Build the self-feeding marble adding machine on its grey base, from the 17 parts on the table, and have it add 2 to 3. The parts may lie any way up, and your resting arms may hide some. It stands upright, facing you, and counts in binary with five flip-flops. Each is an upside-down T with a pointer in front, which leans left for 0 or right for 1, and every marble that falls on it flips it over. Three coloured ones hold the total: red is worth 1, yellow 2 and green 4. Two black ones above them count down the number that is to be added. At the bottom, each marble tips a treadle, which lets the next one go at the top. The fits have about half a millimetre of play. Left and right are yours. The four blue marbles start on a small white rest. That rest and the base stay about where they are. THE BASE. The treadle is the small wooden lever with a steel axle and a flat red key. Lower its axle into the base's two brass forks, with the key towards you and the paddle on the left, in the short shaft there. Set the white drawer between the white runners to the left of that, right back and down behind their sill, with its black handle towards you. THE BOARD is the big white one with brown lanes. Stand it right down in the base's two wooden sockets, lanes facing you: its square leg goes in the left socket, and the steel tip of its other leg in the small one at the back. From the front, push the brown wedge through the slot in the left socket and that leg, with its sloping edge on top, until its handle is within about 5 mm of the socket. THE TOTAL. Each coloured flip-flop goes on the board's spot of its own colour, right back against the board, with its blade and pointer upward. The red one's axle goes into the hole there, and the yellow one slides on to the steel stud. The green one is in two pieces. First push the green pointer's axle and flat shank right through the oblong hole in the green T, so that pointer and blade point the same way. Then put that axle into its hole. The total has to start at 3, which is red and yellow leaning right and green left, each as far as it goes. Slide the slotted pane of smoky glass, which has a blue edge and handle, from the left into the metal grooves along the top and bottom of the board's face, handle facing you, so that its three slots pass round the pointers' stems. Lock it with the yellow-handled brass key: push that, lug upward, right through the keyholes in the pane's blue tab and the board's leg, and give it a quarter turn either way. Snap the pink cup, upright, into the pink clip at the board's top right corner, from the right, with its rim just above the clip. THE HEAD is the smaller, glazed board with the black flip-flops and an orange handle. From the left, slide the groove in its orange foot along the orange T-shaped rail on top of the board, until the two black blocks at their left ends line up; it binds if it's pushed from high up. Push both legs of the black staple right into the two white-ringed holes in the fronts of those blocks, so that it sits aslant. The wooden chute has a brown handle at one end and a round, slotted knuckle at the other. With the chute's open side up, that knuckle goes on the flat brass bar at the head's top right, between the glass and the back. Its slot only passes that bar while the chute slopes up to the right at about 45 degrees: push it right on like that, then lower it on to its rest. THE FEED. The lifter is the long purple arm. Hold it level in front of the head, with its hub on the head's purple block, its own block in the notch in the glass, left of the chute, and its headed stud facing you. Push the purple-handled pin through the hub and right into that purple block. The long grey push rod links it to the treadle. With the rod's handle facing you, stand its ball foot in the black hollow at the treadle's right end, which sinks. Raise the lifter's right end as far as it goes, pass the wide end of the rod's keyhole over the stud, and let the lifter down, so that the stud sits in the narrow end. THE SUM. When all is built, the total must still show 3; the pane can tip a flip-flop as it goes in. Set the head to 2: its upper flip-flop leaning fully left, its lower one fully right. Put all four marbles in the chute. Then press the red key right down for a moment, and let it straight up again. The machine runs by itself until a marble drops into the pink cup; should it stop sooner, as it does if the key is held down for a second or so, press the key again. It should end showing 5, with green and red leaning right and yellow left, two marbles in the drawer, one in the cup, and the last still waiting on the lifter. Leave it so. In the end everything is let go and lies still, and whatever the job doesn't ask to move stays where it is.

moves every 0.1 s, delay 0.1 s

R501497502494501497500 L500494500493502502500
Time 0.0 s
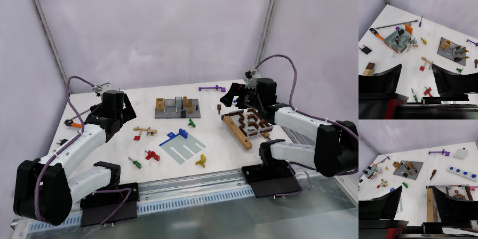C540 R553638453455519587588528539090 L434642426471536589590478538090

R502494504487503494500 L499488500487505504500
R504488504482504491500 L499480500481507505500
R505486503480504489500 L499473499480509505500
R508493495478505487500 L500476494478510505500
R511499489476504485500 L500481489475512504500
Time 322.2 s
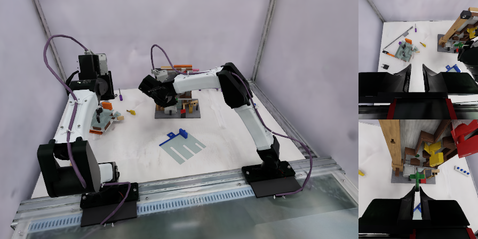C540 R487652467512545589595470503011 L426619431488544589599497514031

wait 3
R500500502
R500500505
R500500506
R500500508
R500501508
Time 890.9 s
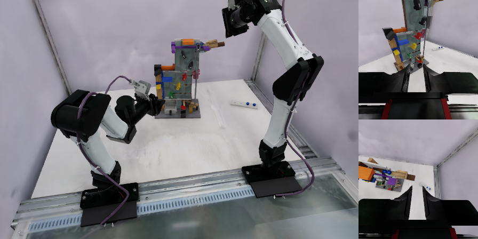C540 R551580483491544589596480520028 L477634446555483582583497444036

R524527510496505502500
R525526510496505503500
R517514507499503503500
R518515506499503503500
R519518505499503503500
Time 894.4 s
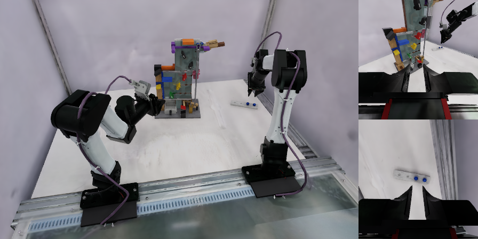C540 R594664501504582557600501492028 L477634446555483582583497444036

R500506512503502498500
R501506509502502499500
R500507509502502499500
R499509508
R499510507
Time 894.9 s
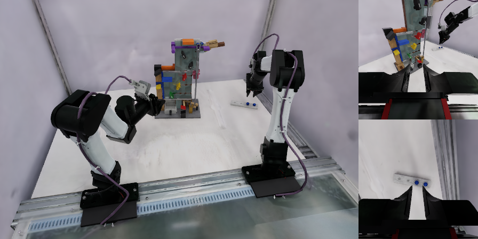C540 R594667504504582557600501492028 L477634446555483582583497444036

R498508507
R499506506
R499504504
R500503503
R500503502
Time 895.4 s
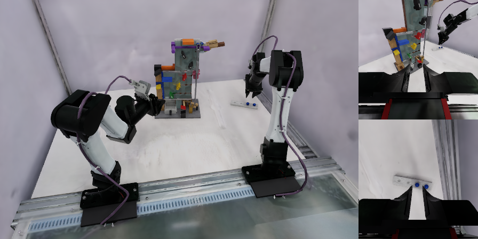C540 R594668505504582558600501492028 L477634446555483582583497444036

R500503502
R500503502
R500503501
R500503500
R500503499
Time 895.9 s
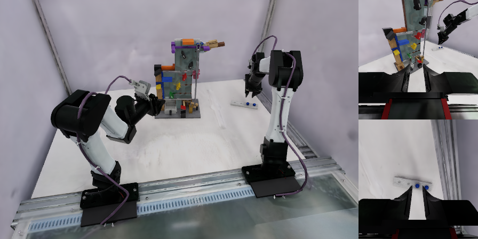C540 R594668506505581559600500491028 L477634446555483582583497444036

R500503498
R500503497
R500503497
R500503497
R500502498
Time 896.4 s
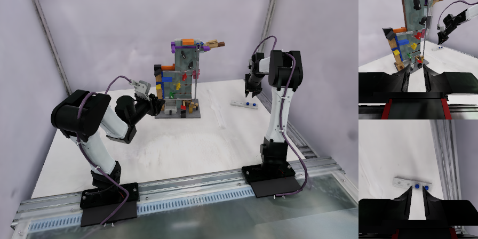C540 R594668506506581559600500490028 L477634446555483582583497444036

R500501498
hold
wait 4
R499506498
R498511496
R498511496
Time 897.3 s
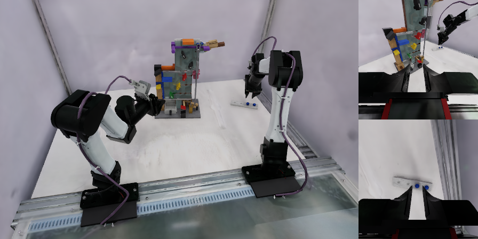C540 R594671505506581558600500490028 L477634446555483582583497444036

R498510499
R498507504
R499508505
R499507504
R499508504
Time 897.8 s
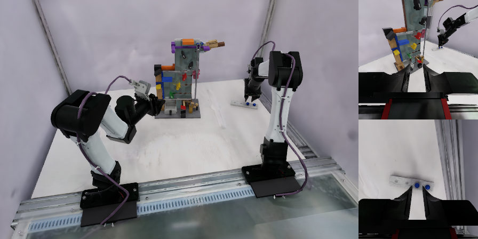C540 R593674503506582557600500490028 L477634446555483582583497444036

R499507504
R499505504
R499506503
R499505503
R499503504
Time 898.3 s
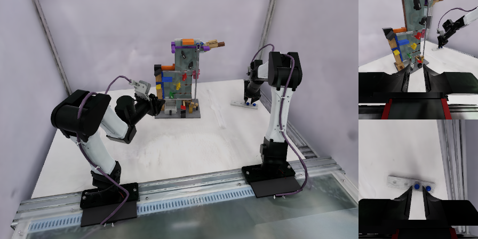C540 R593677503506582557600500490028 L477634446555483582583497444036

R499502504
R499501504
R499500503
R499500503
R499500502
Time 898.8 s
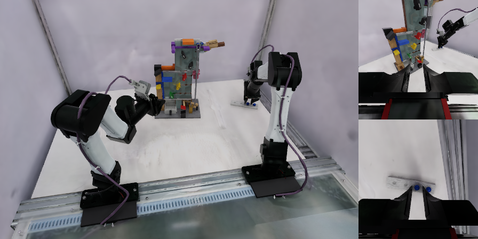C540 R593678504506581558600500490028 L477634446555483582583497444036

hold
hold
R500500500499500500472
R500501500499500500472
R500500500499500500483
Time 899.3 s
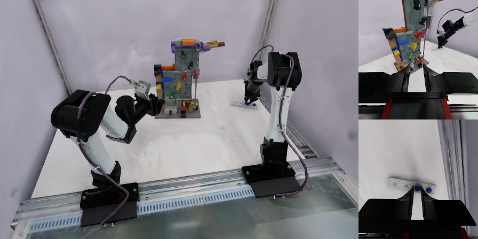C540 R593678504506581559600500491016 L477634446555483582583497444036

R500500500499500500485
R500500500499500500485
R500500500499500500485
R500484501501500500490
R500468503502500500490
R497457502503499499490
R494447502505498498490
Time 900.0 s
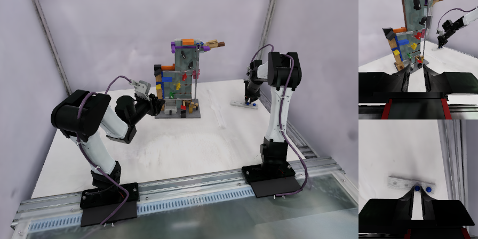C540 R593677504506582557600499491016 L477634446555483582583497444036

R484443492506495496490
R475439483507493494490
R469432480511492493490
R467430478512491492490
R470433474512492492490
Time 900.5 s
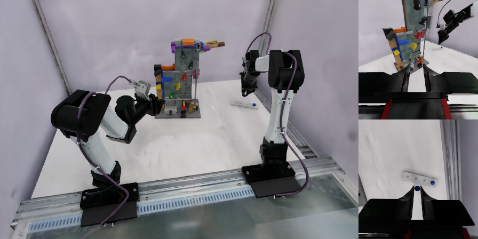C540 R582658501504577563600496499016 L477634446555483582583497444036

R474436472512493493490
R476440467512493493490
R478441464513493493490
R479442461514493494490
R481443460514493495490
